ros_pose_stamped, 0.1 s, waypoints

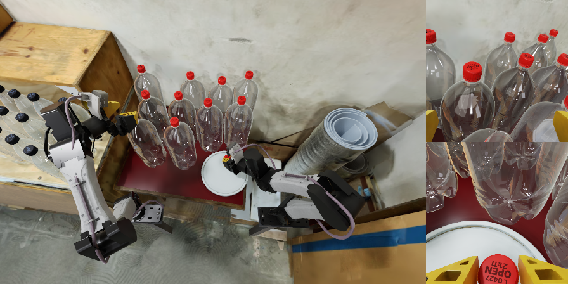R 241 -70 83, 59 63 -50, 74 -67 2, 29. L 263 290 382, 79 -57 -23, -53 -82 21, 92. Camera -145 -4 913, 49 0 -87, 2 -100 1
right_pose: {position: {x: 0.2407, y: -0.0695, z: 0.0825}, orientation: {x: -0.791, y: -0.355, z: -0.459, w: 0.195}}
right_gripper: {position: 0.0294}
left_pose: {position: {x: 0.2631, y: 0.2901, z: 0.3822}, orientation: {x: 0.767, y: -0.159, z: 0.567, w: 0.256}}
left_gripper: {position: 0.0924}

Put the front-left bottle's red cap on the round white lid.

right_pose: {position: {x: 0.2288, y: -0.0778, z: 0.0325}, orientation: {x: -0.812, y: -0.343, z: -0.435, w: 0.182}}
right_gripper: {position: 0.0234}
left_pose: {position: {x: 0.2592, y: 0.2860, z: 0.4162}, orientation: {x: 0.767, y: -0.186, z: 0.567, w: 0.237}}
left_gripper: {position: 0.0930}
